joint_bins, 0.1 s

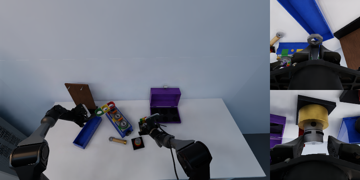R joints 23 102 -38 -5 -18 6, 377 -131 72, 70 32 -64, -40 91 1, 46. L joints 9 102 -71 -36 53 81, 397 251 135, 30 -40 -87, 81 59 1, 18. Camera -60 -53 916, 67 -2 -74, -3 -100 0

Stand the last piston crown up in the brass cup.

128 128 128 128 128 128 118 128 128 128 128 128 128 0
